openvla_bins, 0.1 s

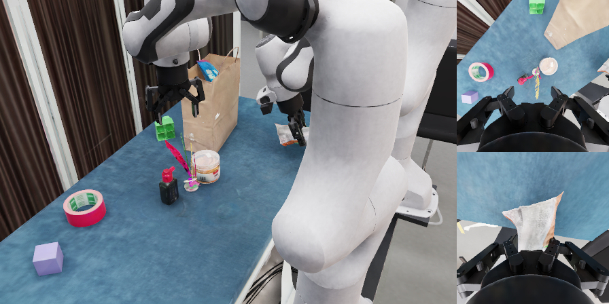R 233 -50 1280, 40 78 48, 20 -59 78, 66. L -130 -88 1053, 3 82 57, 93 -23 28, 85. Camera 764, -2 -82 -57

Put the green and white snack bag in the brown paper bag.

125 118 123 130 125 133 198 128 128 128 128 128 128 255
